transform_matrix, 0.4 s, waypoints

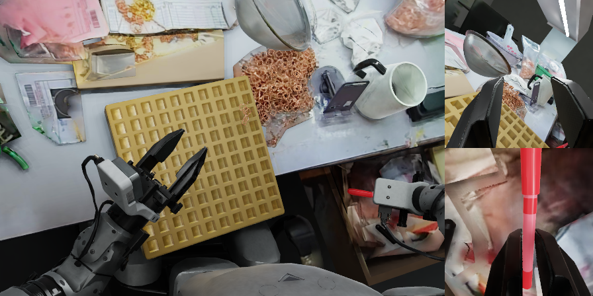R 118 -398 98, 0 -4 -100, 97 -22 1, 10. L 215 74 311, 73 -66 18, -61 -53 59, 40. Camera 164 206 856, 8 -31 -95, -4 -95 31
right matrix: 0.225 0.974 0.000 0.118 0.974 -0.224 -0.043 -0.398 -0.042 0.010 -0.999 0.098; gripper: 0.010
left matrix: 0.289 -0.614 0.734 0.215 0.539 -0.529 -0.655 0.074 0.791 0.585 0.178 0.311; gripper: 0.040

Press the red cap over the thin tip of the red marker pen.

right matrix: 0.222 0.975 -0.018 0.112 0.973 -0.223 -0.060 -0.402 -0.063 -0.004 -0.998 0.098; gripper: 0.000
left matrix: 0.288 -0.615 0.734 0.216 0.539 -0.529 -0.655 0.073 0.792 0.584 0.179 0.311
